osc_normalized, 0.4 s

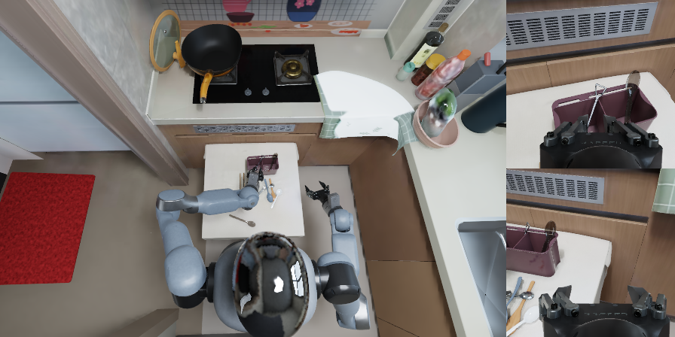R 425 -313 187, 76 20 -62, 26 -97 0, 80. L 541 -20 154, 74 -20 -64, -26 -96 -1, 23. Camera 64 31 1416, 35 -2 -94, -3 -100 1

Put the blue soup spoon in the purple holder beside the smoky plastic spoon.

[0.050, 0.260, -0.111, -0.057, 0.190, -0.022, -0.21, -0.108, 0.265, 0.051, 0.009, 0.010, -0.049, 0.54]
